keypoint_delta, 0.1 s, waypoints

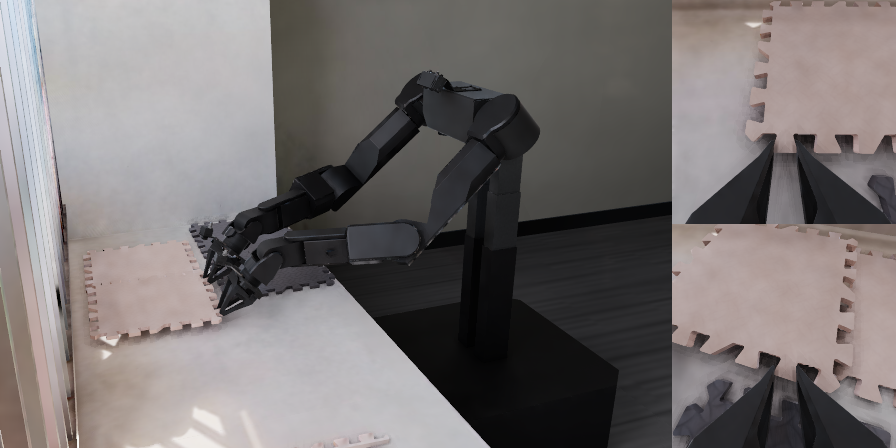R -328 770 1704, -58 71 -41, -58 0 82, 24. L -266 771 1529, -67 70 -24, -34 0 94, 25. Base. Camera 801, 0 34 94, 100 0 0

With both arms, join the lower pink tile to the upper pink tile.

R500501499486502521514502483 L500501501510501477494501523 B500500500
